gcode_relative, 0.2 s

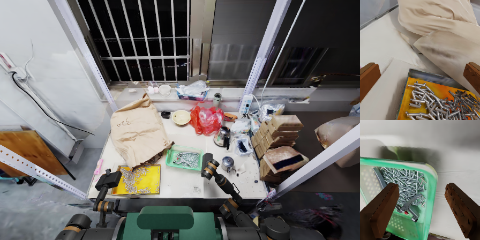R 432 -186 114, 34 11 -93, -94 14 -32, 39. L 428 431 100, 93 1 -38, 12 -96 27, 72. Camera -41 -54 1179, 64 2 -76, 0 -100 -3

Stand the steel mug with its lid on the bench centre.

T1 G91 G1 X-0.1 Y-19.3 Z-6.4 A-4.7 B-2.9 C8.0 S39.4
